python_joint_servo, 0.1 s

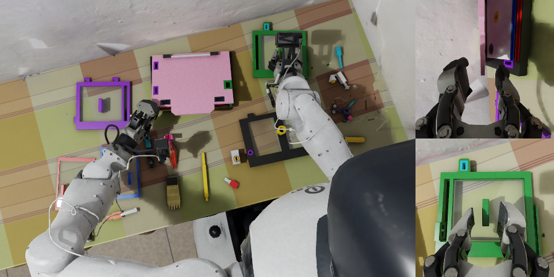R joints -80 -97 71 -88 -95 33 40, 500 -127 44, 75 -16 -64, -23 -97 -3, 35. L joints 30 -27 21 -77 94 40 26, 422 288 88, 66 -70 -29, -34 7 -94, 37. Camera 209 171 1185, 8 -1 -100, -25 -97 -1
right.servo_j([-1.397, -1.684, 1.239, -1.528, -1.663, 0.583, 0.697])
right.gripper.move(0.035)
left.servo_j([0.530, -0.469, 0.372, -1.350, 1.644, 0.696, 0.462])
left.gripper.move(0.037)

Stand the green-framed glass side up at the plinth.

right.servo_j([-1.383, -1.667, 1.226, -1.501, -1.629, 0.598, 0.678])
right.gripper.move(0.034)
left.servo_j([0.535, -0.486, 0.362, -1.337, 1.644, 0.689, 0.455])
left.gripper.move(0.036)
